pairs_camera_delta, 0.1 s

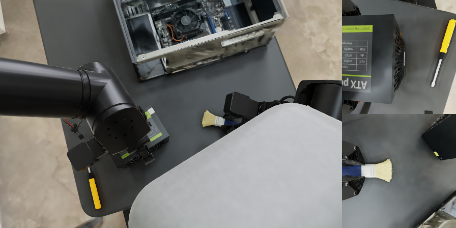R 157 25 872, -41 7 91, 23 -96 18, 20. L -89 67 805, -1 19 98, -53 -84 15, 89. Camera 883, 0 -18 -98

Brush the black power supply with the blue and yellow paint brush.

R: position x=-1 y=-1 z=+4 rotation rx=+0.3 ry=-0.1 rz=+0.1 grip=-20 | L: position x=-1 y=+0 z=+0 rotation rx=-0.1 ry=+0.0 rz=+0.0 grip=-40
